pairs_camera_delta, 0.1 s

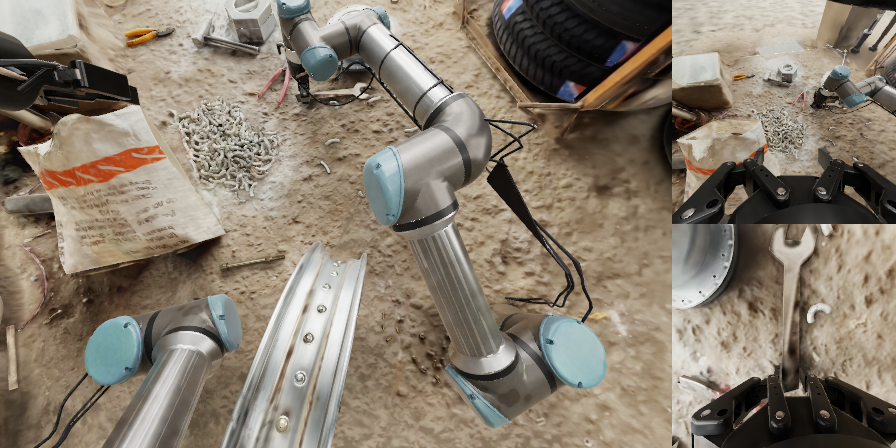R -105 -429 877, -4 20 98, 14 97 -19, 34. L -335 -183 382, 3 -24 97, 100 -2 -4, 88. Camera 734, -3 -27 -96

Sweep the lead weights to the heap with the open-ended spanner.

R: position x=-22 y=+27 z=-9 rotation rx=+0.1 ry=+0.1 rz=+4.1 grip=-34
